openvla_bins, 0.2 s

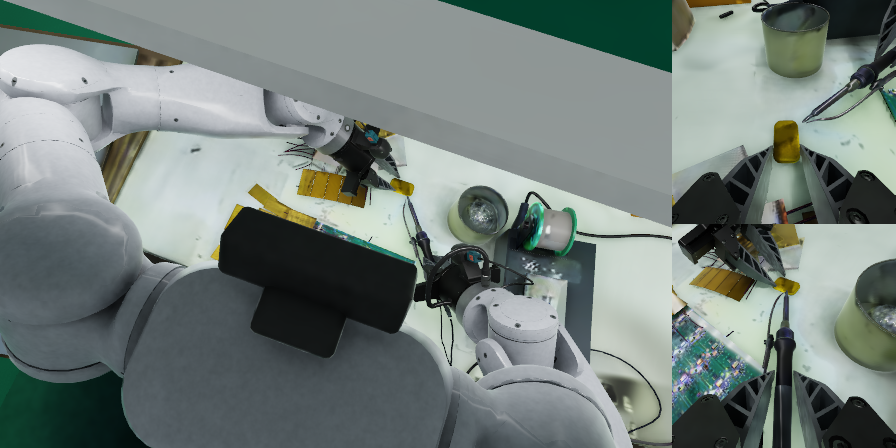R 159 60 806, -25 -34 91, 96 -18 19, 17. L 100 -76 873, 67 42 62, -34 91 -24, 25. Camera 834, 0 -26 -96

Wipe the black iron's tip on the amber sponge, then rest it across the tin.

126 121 124 110 125 126 0 128 128 128 128 128 128 44
